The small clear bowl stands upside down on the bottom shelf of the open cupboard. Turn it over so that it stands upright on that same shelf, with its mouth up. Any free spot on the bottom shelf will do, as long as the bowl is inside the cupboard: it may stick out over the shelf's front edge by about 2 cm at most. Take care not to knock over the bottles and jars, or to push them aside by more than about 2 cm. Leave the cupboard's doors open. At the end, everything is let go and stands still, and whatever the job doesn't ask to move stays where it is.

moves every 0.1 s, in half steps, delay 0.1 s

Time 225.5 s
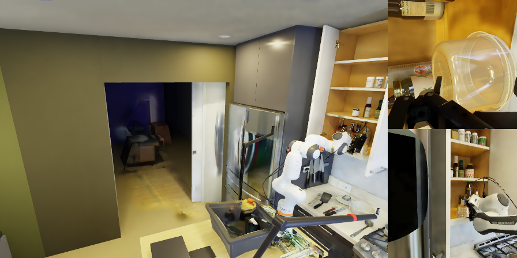C515 R862649652584542535461591484089e704627587

R492518498
R492512498
R490512499
R490512499
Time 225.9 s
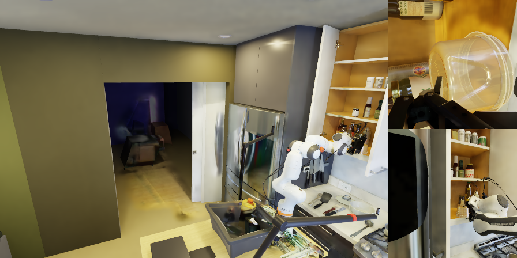C515 R862649652584542535461591485089e705628587

R490512499
R490512499
R490512499
R490512499
R490512497
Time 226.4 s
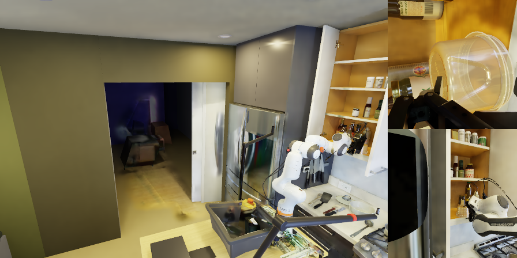C515 R862650652584541535462591485089e705627587

R492512496
R494512496
R496512496
R500512496
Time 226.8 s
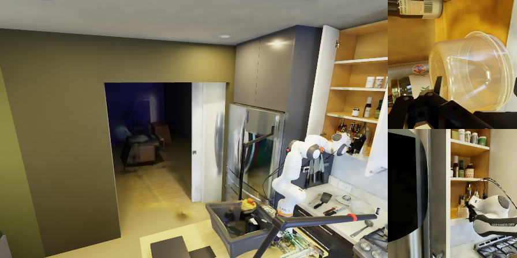C515 R861650652584541535462591485089e704627587

R500512498
R502510498
R502510498
R502510498
R502510498
R502510498
R502510498
R502510498
R506512500502500494500
R510516501505500484500
R514516503509500477500
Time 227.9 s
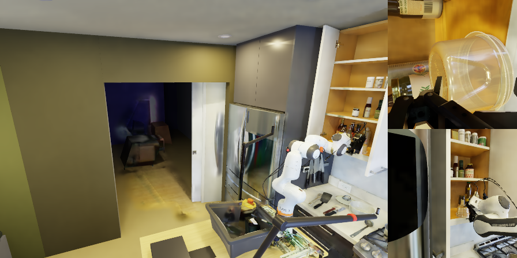C515 R861650652585539536464592485089e704627587

R516516505509500475500
R520516505509500477500
R522516507509500479500
R520512505505500488500
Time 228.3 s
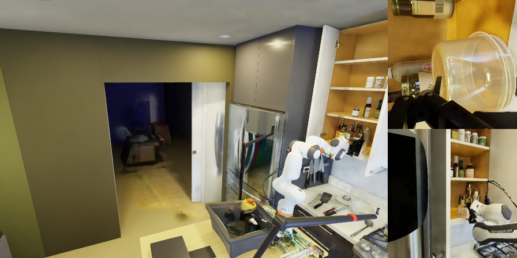C515 R861650652589526537476597490089e705628587

R518510505502500494500
R516506503
R514504503
R514504503
